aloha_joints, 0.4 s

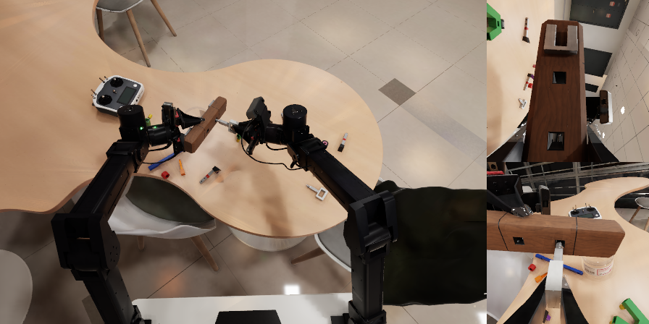R joints 20 125 100 10 -47 0, 525 17 210, 35 92 -19, 89 -39 -22, 12. L joints -4 116 94 -1 65 -73, 516 120 226, 33 -92 -20, 18 -14 97, 52. Camera 48 6 877, 48 -1 -88, -3 -100 -1
[-0.068, 2.033, 1.642, -0.024, 1.143, -1.272, 0.59, 0.345, 2.177, 1.743, 0.177, -0.816, -0.004, 0.13]

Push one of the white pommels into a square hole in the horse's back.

[-0.068, 2.033, 1.641, -0.024, 1.143, -1.272, 0.46, 0.352, 2.191, 1.765, 0.170, -0.809, 0.002, 0.00]
